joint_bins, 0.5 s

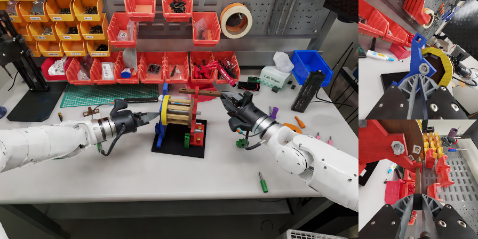R joints -9 -36 -8 -90 -7 -4 -15, 654 -63 179, 75 66 -3, 3 1 100, 18. L joints -26 -47 76 -77 -150 -11 -57, 593 170 121, 58 -80 -16, -59 -55 59, 0. Camera 85 38 672, 67 7 -74, 10 -99 0

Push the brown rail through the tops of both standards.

128 123 128 127 129 134 129 0 128 128 128 128 128 128 128 0
